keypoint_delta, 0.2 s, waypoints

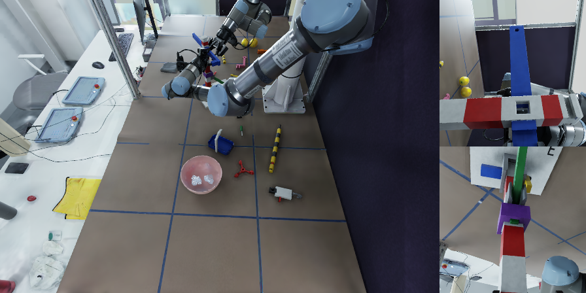R -67 720 1139, -58 65 -49, 64 0 -77, 59. L -74 666 1094, 40 1 92, 0 -100 1, 26. Camera 1016, -1 82 58, 100 2 0

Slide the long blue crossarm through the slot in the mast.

R502496506497500504503500497 L500500500499526500500474501
